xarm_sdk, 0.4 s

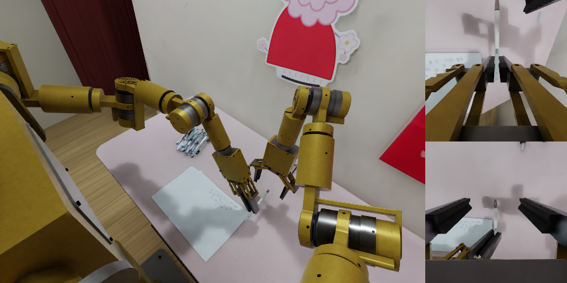R 492 -176 79, -1 0 -100, 11 -99 0, 90. L 398 -182 78, 6 -54 -84, 9 -84 54, 8. Camera 71 -339 764, 46 49 -74, 73 -69 0
right.set_servo_cartesian([492.0, -176.4, 79.0, 179.9, 0.8, 6.1])
right.set_gripper_position(838)
left.set_servo_cartesian([397.9, -181.9, 78.1, 147.3, 0.0, 6.2])
left.set_gripper_position(75)

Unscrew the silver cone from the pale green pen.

right.set_servo_cartesian([492.4, -176.5, 79.2, 179.8, 0.7, 6.1])
right.set_gripper_position(461)
left.set_gripper_position(0)
